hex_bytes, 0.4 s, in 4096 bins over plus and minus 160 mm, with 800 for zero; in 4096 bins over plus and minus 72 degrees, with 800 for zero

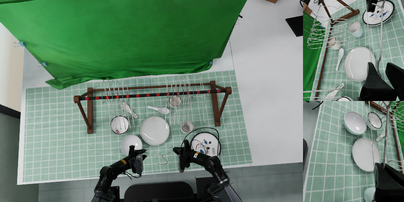R 126 1310 67, -67 68 32, -9 -49 87, 2. L -40 1304 48, 68 61 41, 8 49 -87, 25. Camera 1524, 0 97 24, 100 0 0

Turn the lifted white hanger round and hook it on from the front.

8047F7806800800800FFF7FD7FA6838027FF7F0BE2
